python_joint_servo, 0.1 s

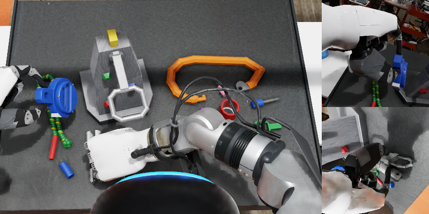R joints -65 -21 70 27 -83 -39 -13, 268 75 27, 26 11 -96, -37 93 0, 29, tips 5 78 183, -5 124 179, -14 82 116, -32 84 115, -51 89 116. L joints -18 42 16 27 13 -35 -37, 351 193 149, 25 -76 -60, -93 -1 -37, 25, tips -2 -77 183, -12 -121 179, -21 -81 116, -38 -83 114, -56 -87 113. Camera 2 17 861, 42 -3 -91, -1 -100 3
right.servo_j([-1.135, -0.370, 1.218, 0.476, -1.443, -0.682, -0.228])
right.gripper.move(0.029)
right.move_thumb(0.005, 0.078, 0.183)
right.move_index(-0.005, 0.124, 0.179)
right.move_middle(-0.014, 0.082, 0.116)
right.move_ring(-0.032, 0.084, 0.115)
right.move_little(-0.051, 0.089, 0.116)
left.servo_j([-0.319, 0.739, 0.284, 0.474, 0.229, -0.605, -0.641])
left.gripper.move(0.025)
left.move_thumb(-0.002, -0.077, 0.183)
left.move_index(-0.012, -0.121, 0.179)
left.move_middle(-0.021, -0.081, 0.116)
left.move_ring(-0.038, -0.083, 0.114)
left.move_little(-0.056, -0.087, 0.113)

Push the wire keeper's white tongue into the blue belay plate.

right.servo_j([-1.128, -0.370, 1.228, 0.485, -1.457, -0.677, -0.235])
right.gripper.move(0.026)
right.move_index(-0.005, 0.125, 0.180)
left.gripper.move(0.000)
left.move_index(-0.012, -0.120, 0.178)
